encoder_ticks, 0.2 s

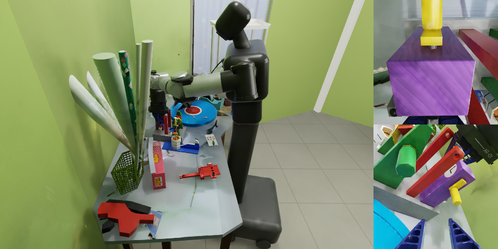R joints -19 -53 38 -80 29 -44 -73, 389 -123 129, 35 91 -23, 70 -9 71, 29. L joints -84 22 -71 -54 78 81 129, 450 43 117, 0 0 -100, -100 0 0, 12. Camera 58 1124 886, 17 -81 -57, -98 -20 0
1830,1445,2482,1137,2372,1545,1212,29,1087,2301,1238,1439,2934,2968,3511,12

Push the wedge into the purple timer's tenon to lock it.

1830,1445,2482,1137,2372,1545,1212,30,1089,2294,1237,1449,2933,2966,3516,0
